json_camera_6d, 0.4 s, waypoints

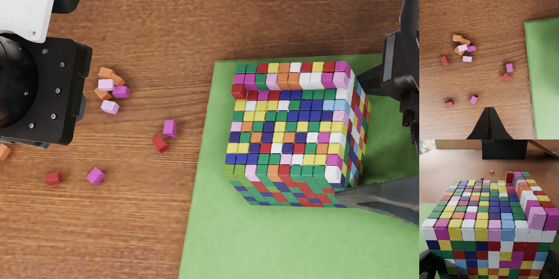R 105 1 757, -86 7 51, 16 -91 39, 81. L -95 -24 772, 41 12 90, 90 11 -42, 0. Camera 698, -37 -41 -83
{"right": {"position": [0.105, 0.001, 0.757], "rotation": [-0.487, -0.411, -0.771, 0.158, -0.909, 0.385], "gripper": 0.081}, "left": {"position": [-0.095, -0.024, 0.772], "rotation": [0.153, -0.987, 0.059, 0.899, 0.114, -0.422], "gripper": 0.000}}

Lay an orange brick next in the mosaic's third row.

{"right": {"position": [0.105, 0.001, 0.757], "rotation": [-0.487, -0.411, -0.771, 0.158, -0.909, 0.385], "gripper": 0.078}, "left": {"position": [-0.157, -0.036, 0.815], "rotation": [0.477, -0.841, 0.257, 0.811, 0.309, -0.496], "gripper": 0.000}}
